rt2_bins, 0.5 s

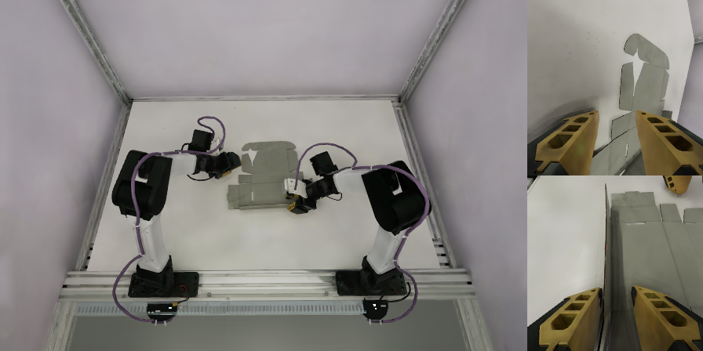R 264 -79 20, -3 70 -71, 100 3 -2, 36. L 401 118 28, 33 -58 -75, 10 -76 64, 46. Camera -157 11 955, 49 0 -87, -1 -100 0

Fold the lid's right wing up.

0 128 128 128 128 128 128 155 131 127 131 127 124 129 125
